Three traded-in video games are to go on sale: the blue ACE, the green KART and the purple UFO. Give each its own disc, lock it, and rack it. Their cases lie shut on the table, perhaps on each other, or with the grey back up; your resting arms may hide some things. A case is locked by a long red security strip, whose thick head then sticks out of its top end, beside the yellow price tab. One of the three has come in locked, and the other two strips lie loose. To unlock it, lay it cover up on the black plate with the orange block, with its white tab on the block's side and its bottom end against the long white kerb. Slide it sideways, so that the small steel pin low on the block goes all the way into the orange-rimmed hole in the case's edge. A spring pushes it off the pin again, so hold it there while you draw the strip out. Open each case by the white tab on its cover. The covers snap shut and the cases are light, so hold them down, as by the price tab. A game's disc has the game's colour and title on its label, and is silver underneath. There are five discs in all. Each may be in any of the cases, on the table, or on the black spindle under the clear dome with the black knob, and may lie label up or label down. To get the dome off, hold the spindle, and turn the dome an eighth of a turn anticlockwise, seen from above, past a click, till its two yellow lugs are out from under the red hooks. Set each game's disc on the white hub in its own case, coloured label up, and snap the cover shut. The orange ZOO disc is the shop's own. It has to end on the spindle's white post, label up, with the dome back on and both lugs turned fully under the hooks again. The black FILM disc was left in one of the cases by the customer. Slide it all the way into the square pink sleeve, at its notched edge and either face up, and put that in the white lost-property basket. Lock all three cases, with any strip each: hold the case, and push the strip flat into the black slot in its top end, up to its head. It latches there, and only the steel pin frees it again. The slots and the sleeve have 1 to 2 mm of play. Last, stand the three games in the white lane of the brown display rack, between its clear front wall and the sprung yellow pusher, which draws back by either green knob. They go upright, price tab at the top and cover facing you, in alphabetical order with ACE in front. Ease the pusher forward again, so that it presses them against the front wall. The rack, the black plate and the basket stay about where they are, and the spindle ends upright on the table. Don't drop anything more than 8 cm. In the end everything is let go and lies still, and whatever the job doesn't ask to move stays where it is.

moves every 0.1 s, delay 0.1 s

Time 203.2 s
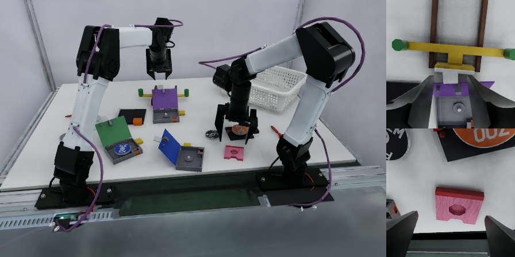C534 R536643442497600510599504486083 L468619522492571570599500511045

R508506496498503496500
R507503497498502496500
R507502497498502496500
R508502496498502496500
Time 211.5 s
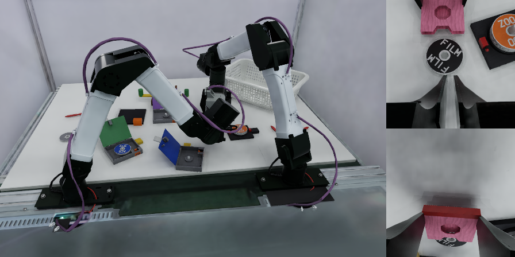C534 R523648483501600509599500487062 L521641455515538591599496485012

R500497500 L494510494501500504500
R500497500 L494510494501500504500
R499497501 L495509495500500504500
R499497501 L496506497500500503500
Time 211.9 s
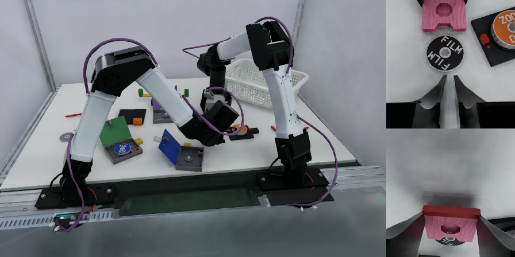C534 R523648483501600508599500487062 L520642454515538591599497485012

R499498501 L497502500
R499498501 L497500500
R499498501
R499498501
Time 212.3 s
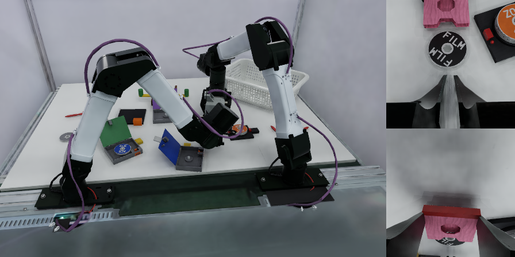C534 R523648483501600508599500487062 L520644453514538592599499485012

R499498501
R499498501
R498500501503500500490 L500502502
R497503502505500500490 L500505503
R497505502506499499490 L500506504
R497507502507499499490 L500509504500499500500
R497507503507500499490 L499511505
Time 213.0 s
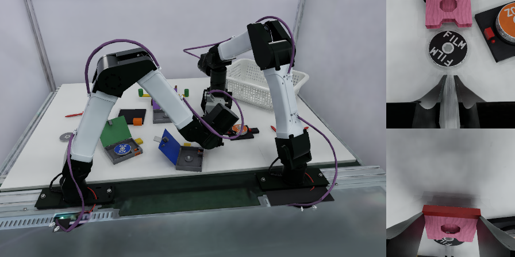C534 R524648482501600510599500487062 L519644453514538592599500485012

R496507502507500499490 L498511506500499500500
R496505504506500499490 L499507507
R496503505505500499490 L499503507
R496504505504500499490 L500501506
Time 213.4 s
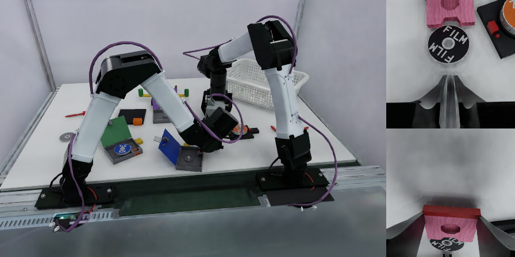C534 R524649482502599513599500488062 L519647453514538591599502484012

R497504505504501499490 L500501505
R497504505504501499490 L500501505
R497504505504501499490 L500501505
R497504505503501499490 L499501504
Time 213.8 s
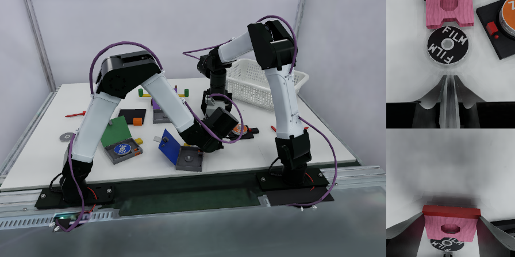C534 R524649482502599514599499488062 L519647454514538592599501484012

R497504504 L500501503
R497505504
R497505504
R497504504
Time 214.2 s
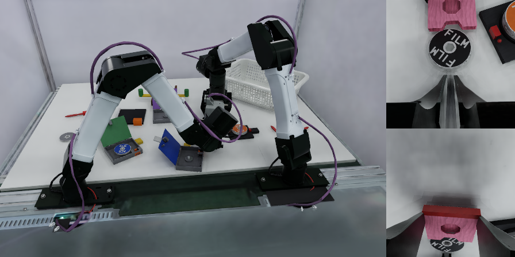C534 R524649482504599515599498488062 L519647455513537592599500486012

R498504504
R499504503
R499504503
R500504502
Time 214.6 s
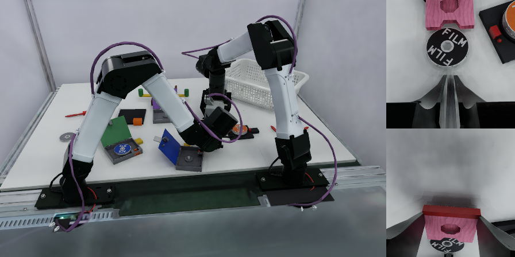C534 R523649482503599516599499487062 L519647455513537592599500486012

R500504502
R501504501
R502504499
R503504498
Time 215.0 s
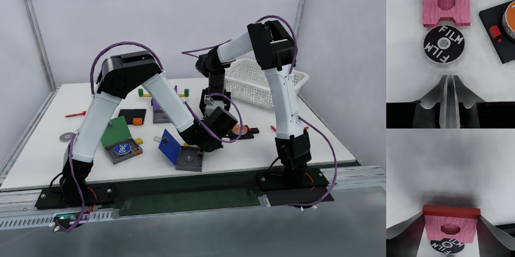C534 R523649483502598518599500487062 L519647455513537592599500486012

R503504497
R503503497
R503502497
R503502497
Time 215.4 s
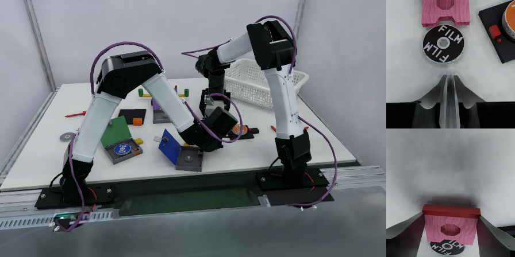C534 R522649484502598518599500487062 L519647455514538592599500485012

R503500497
R503500497
R503500497 L502499504
R503500496 L504499509500501500500
R502500496 L505499515
R502500496 L506498520
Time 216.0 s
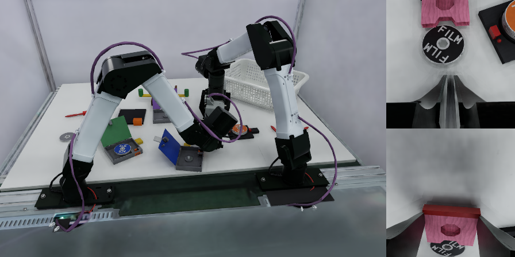C534 R522650484502598517599500487062 L519648456514538592599500485012

R503500497 L506498522
R503500497 L507498522
R503500496 L506498524
R502500495 L503498529
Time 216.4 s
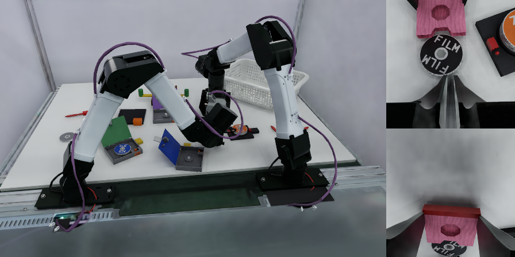C534 R522650484502598519599500486062 L521648459516538591598501483012

R501501492 L500498532
R500501489497499501490 L498497533501497500500
R500500490497499501490 L497498527501497501500
R500500487497499501490 L497498522
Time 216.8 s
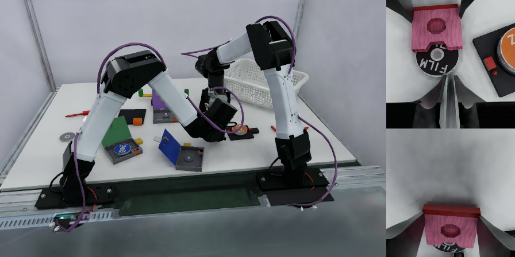C534 R523650486504598521599499486062 L523647465517539591598500482012

R500500484496499501490 L495498523502497500500
R500500482495499501490 L493498525502496500500
R500500480495499501490 L492498526502496500500
R501500478494499501490 L491497526502495500500
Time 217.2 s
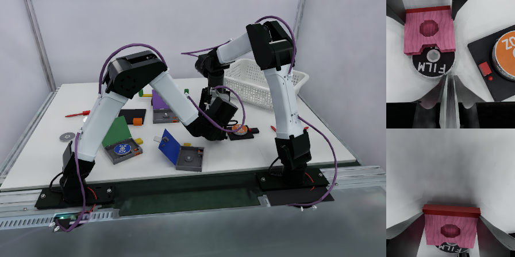C534 R522650487503597523599500486062 L525647467519539590598500479012

R501501477494498501490 L489497526502494500500
R501501476493498500490 L488497526502493501500
R501501477493498500490 L486497524502493501500
R501501477493498500490 L485497523503492502500
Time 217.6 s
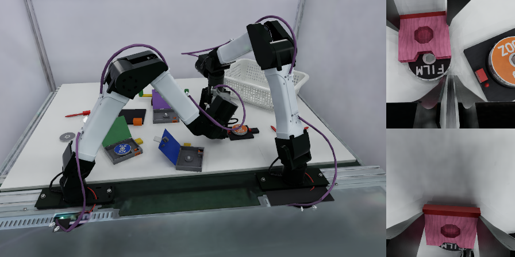C534 R522650487503597523599501486062 L527647468521539589598498478012

R502501477493499500490 L483497521503492502500
R502501477493499500490 L483497521503492502500
R502501477493499500490 L483497521503492502500
R502501478493499500490 L483497521503492502500
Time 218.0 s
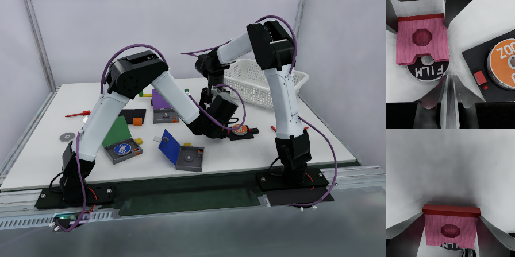C534 R522650486503597523599501486062 L527647469521540589597498478011

R502501477493498500490 L484497519503493502500
R502501477492498500490 L486497514502494502500
R503501476492498500490 L490499507502495502500
R503501476492498500490 L492499504502496502500
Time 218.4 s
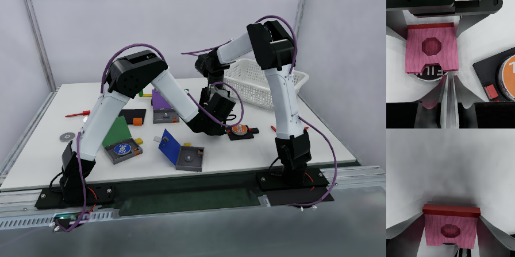C534 R522649487502597525599501485062 L525647473518539590598498481011

R503501475491498500490 L493499504502496502500
R503501477492498500490 L493499504501496502500
R502501479492498500490 L494499503501497501500
R502501479492498500490 L495499503
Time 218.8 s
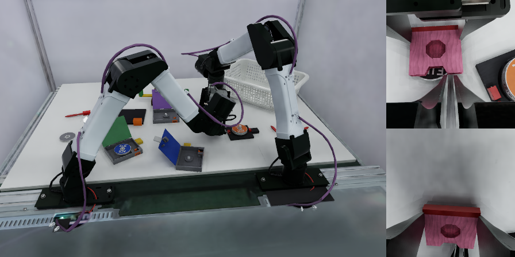C534 R522649486503597524599501486062 L524647473517538591598499482011

R502501479492498500490 L496499502
R502501479492498500490 L497499502
R502501479492498500490 L497499502
R502501479492498500490 L497499502
R502501479492498500490 L498499502
R502501479492498500490 L498499501
R502501478492498500490
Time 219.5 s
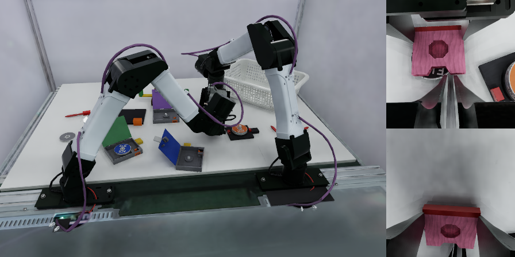C534 R522649486502597525599501486062 L523647474515538591599500484011

R502501478492498500490
R500500500500500500490 L500500500
hold
hold
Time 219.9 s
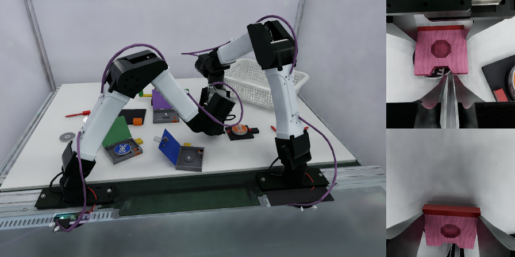C534 R522649487502597526599501485062 L522647474514538591599501485011

R500500495 L504499496
R501501494 L505499495
R501501494 L506499495
R501501494 L506499495
R501501494 L506499495500502500500
R501500494 L504497490
R501500494 L502496484500501500500
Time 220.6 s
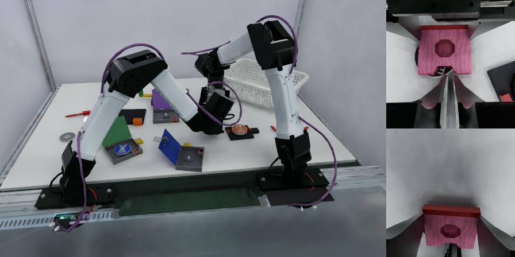C534 R522649488502596527599502485062 L521647475513538592599501486011

R503494492496500499490 L500490479
R504488491496499498490 L499483475498501501500
R507475494496500499490 L504479477498503500500
R507463502 L509476480498505497500
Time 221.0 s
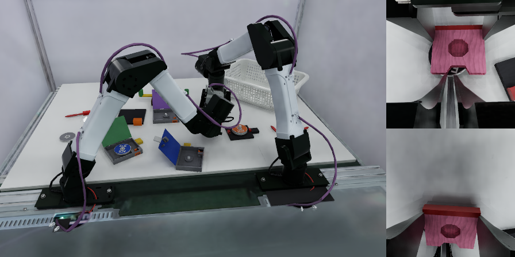C534 R523649484505598521599499485062 L519647472509537593599504489011

R510451511503499502490 L510480485499505496500
R511443518506498504490 L507485491499504497500
R511442522508497506490 L506491492498503498500
R516439526510497507490 L505496492497503499500
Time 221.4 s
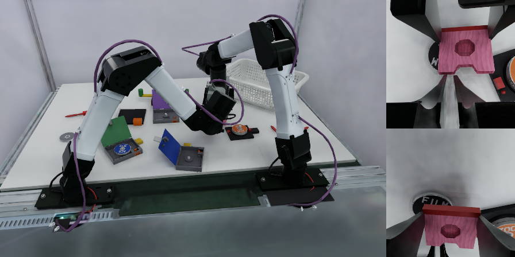C534 R527644482508599513599493486062 L520641470511535593599501488012

R523436529512496507490 L503502491496504501500
R523438536515497508490 L506501491496505501500
R523441542518497509490 L507500492497504499500
R524445544519497509490 L507498494497504499500
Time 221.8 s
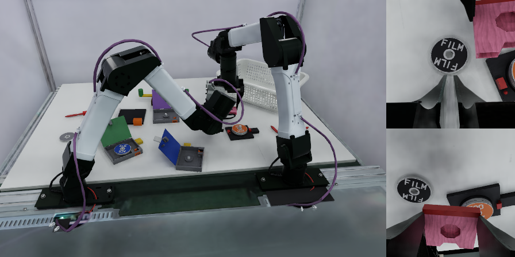C534 R536633482508599509599493488062 L519642470509536593599503489012

R525447544519497509490 L508497495498504498500
R528449546520497508490 L507496496499503498500
R531450547521497507490 L507496497500502498500
R531451546522496506490 L505498498
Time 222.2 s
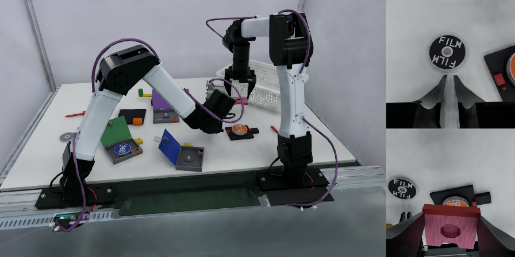C534 R547626487505599510599496489062 L520641469512538592599502487012

R533451547523497506490 L504499498
R534452548523497505490 L503499499
R536452549524497504490
R537455550524497503490
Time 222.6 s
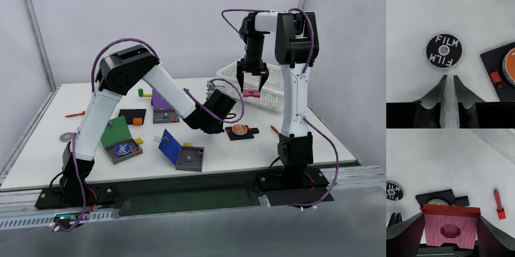C534 R558621493503599513599498490062 L521641468513538592599502485012

R538459551523496502490
R538463551522497501490
R539467554521497500490
R540472554520497499490
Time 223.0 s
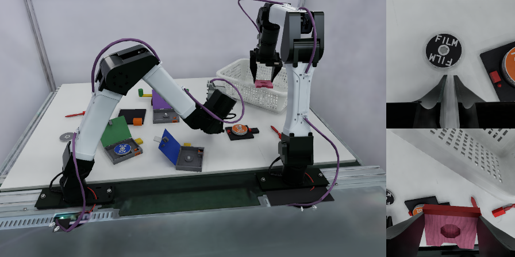C534 R570614499502598520600500491062 L521641468513538592599502485012

R540474555519497498490
R538475557519498498490
R536476561519500498490
R526477551518500498490
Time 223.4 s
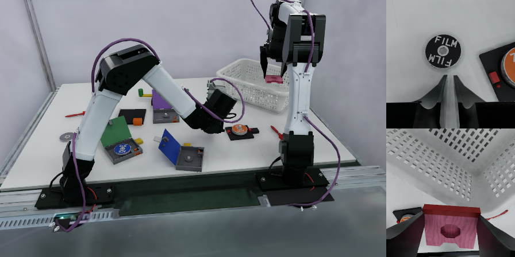C534 R581613509502597523600500491062 L521641468513538592599501485012

R520485552520500498490
R516490553521500498490
R514489555523500498490
R514498558523500498490
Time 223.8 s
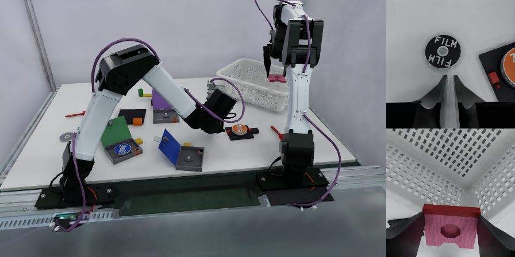C534 R585617515502597524600500492062 L521641468513538592599501485012

R514504556523501498490
R513511555522501498490
R512519554520501498490
R512523554519501498490
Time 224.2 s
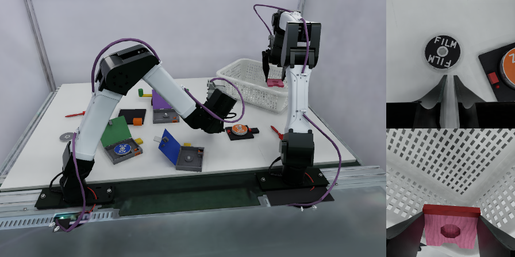C534 R586625520502597526600500492062 L521641468513538592599501485012

R513522554520501498490
R512509550520501498490
R512503549521501498490
R512498549521501498490
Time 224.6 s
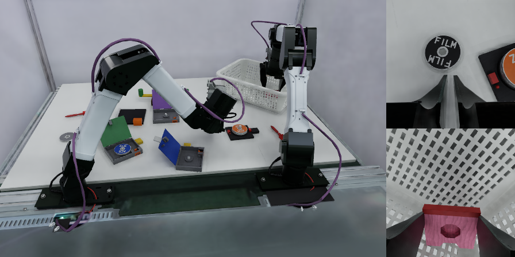C534 R586638524502597524600500492062 L521641468513537592599501486012

R512499547520501498490
R512499544518501498490
R512495541518501498490
R511492540518501498490
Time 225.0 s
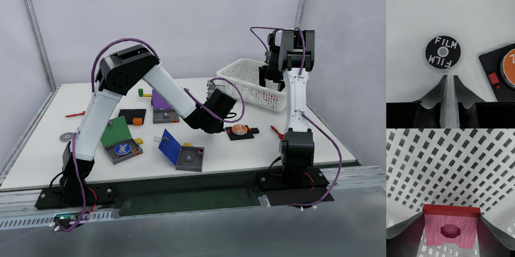C534 R587644527502597525600500492062 L521641468513537592599501486012

R512488541519501498490
R511488541519501498490
R511490540518501498490
R511491539517501498490
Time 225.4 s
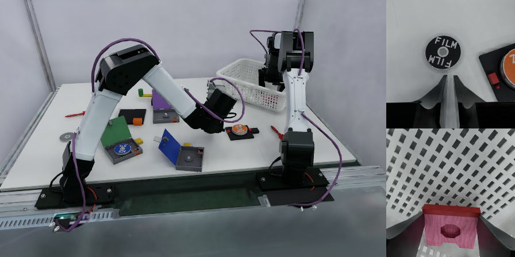C534 R587646528502597526600500492062 L521641468513537592599501486012

R511490538517501498490
R511487538518501498490
R512482539519501498490
R511481539519501498490
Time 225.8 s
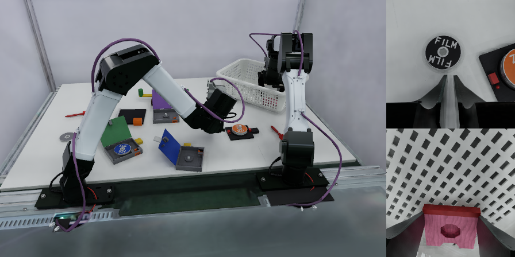C534 R587649528502597524600500492062 L521641468513537592599501486012

R511481539519501498490
R511481539519501498490
R512481539519501498490
R511481538518501498490
R509482533516501498490
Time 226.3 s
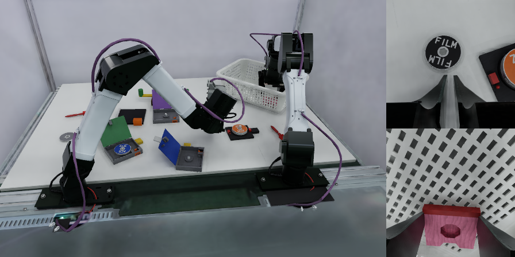C534 R588649530503596527600500492062 L521641468513537592599501486012

R505483528514500498490
R502484525512500499490
R501485520510500499490
R500487514507500499490
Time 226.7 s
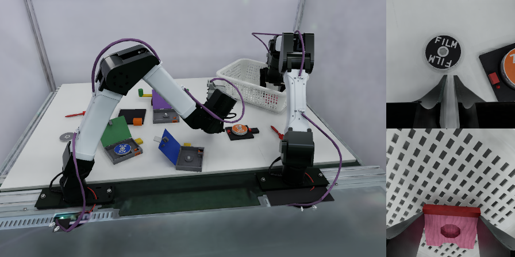C534 R590648534504594535600499491062 L521641468513537592599501486012

R500489509505500499490
R499491504
R499493502
R499494500
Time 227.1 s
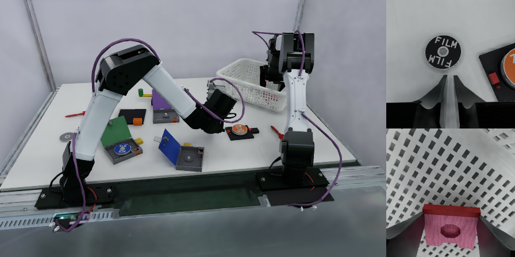C534 R590647537504592539600499491062 L521641468513537592599501486012

R498494500
R498496499
R498496499
R500498498
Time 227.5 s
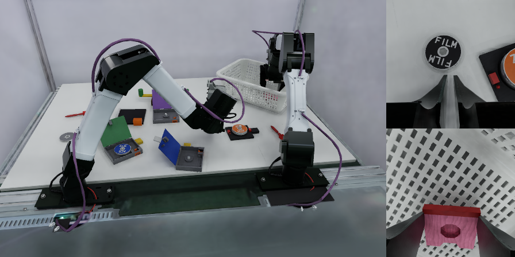C534 R590646538504592540600499491062 L521641468513537592599501486012

R500499498
R500500498
R499502498
R499502498
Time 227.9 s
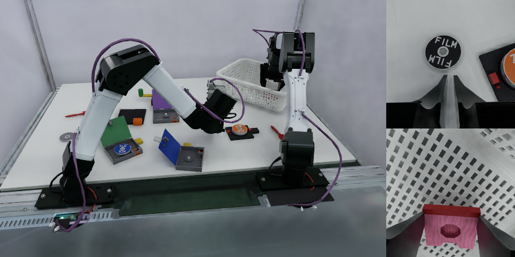C534 R590644538504591540600499491062 L521641468513537592599501486012

R500502498
R500502498
R500502498
R500502498
R500502499
R500502499
R499494494498500501490 L499499501502498498500
R498487489 L498498503505496497500
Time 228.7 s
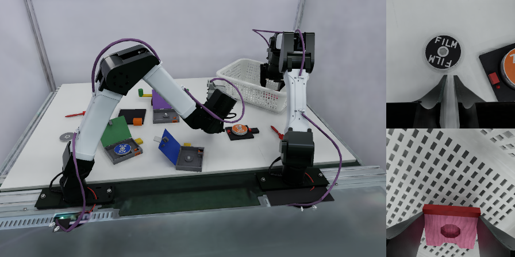C534 R590645537504592540600499491062 L521641468513537592599501486012

R498473485497500501490 L497500503507495497500
R498459483 L495504501508494497500
R498464487 L495505498506496499500
R498462486 L493508496505496500500
